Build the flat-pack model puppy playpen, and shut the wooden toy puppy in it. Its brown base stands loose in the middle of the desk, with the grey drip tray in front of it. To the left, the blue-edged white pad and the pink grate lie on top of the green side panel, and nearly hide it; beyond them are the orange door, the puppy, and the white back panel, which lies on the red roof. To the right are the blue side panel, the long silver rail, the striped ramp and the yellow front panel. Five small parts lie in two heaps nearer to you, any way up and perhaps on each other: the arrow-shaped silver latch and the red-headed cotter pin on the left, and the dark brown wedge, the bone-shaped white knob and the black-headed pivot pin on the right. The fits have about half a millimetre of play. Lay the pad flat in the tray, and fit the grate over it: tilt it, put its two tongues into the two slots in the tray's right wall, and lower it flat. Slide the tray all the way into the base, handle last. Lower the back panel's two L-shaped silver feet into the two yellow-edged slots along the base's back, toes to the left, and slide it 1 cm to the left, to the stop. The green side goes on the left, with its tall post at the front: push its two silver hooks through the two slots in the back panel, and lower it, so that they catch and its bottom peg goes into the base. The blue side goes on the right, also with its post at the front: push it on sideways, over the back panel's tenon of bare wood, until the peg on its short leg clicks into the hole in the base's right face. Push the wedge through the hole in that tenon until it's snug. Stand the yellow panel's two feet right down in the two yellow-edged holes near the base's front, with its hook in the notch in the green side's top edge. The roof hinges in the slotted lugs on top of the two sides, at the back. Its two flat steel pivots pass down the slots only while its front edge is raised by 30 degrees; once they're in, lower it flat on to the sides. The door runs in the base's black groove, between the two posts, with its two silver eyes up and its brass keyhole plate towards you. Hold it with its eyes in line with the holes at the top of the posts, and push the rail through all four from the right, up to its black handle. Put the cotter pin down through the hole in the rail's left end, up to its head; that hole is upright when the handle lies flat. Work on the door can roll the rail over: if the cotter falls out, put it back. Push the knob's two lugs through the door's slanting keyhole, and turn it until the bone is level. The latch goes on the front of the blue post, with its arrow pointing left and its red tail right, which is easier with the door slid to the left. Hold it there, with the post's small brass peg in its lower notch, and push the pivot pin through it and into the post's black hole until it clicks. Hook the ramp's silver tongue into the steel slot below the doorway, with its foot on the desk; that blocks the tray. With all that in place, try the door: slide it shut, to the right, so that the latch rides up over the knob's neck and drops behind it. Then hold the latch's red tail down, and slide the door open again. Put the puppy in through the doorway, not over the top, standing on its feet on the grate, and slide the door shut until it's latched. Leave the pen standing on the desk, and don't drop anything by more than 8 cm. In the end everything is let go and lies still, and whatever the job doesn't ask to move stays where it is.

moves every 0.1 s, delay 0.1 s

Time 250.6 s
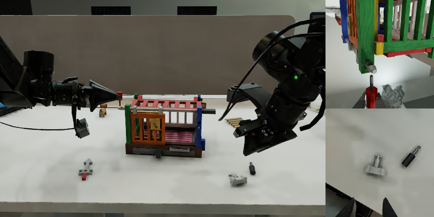C519 R543564373478589540588500548030 L471547412594513531468499595011

L500496501
L500496501
L500496501
L501497500
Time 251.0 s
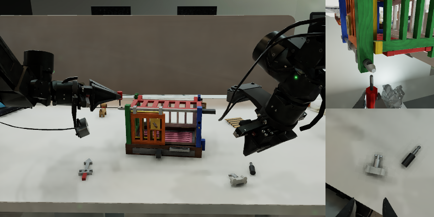C519 R543564373478589540588500548030 L471546413594512532468499595011

L501497500
L500497500
hold
hold
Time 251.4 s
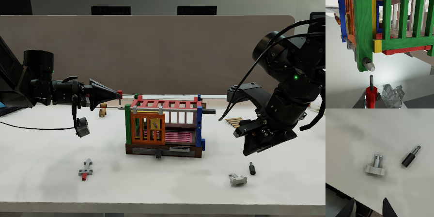C519 R543564373478589540588500548030 L471546413594512532468498595011

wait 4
L502501499
L504501498499501501490
L503501499
hold
hold
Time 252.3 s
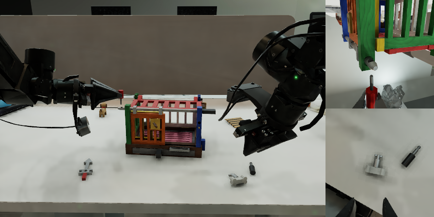C519 R543564373478589540588500548030 L472545412594513531469499595011

hold
hold
L499502501
L499502501
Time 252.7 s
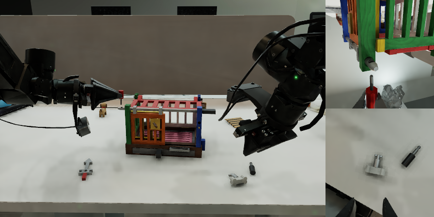C519 R543564373478589540588500548030 L472546412594513531469499595011

L499503501
L499505501499500499490
L500505500
L501505499
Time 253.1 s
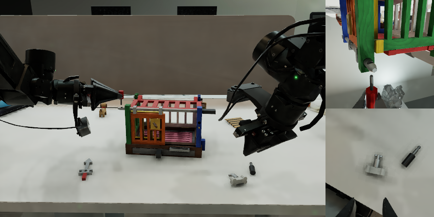C519 R543564373478589540588500548030 L472546413594512531469498595011

L502504499
L502504499
L499504499
L498505499
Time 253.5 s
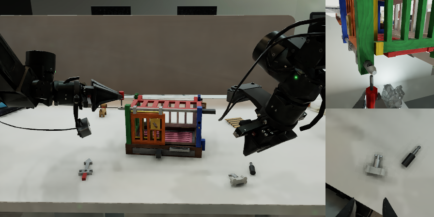C519 R543564373478589540588500548030 L472546413594512531469498595011

L498505500
L499505500
L499507500
L500508500
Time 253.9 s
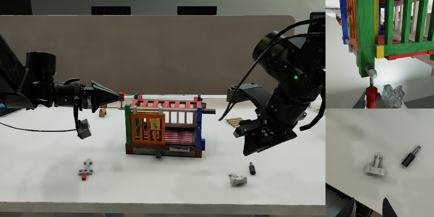C519 R543564373478589540588500548030 L472547412594512531469499595011

L499509499
L499509499
L499509500
L499509500
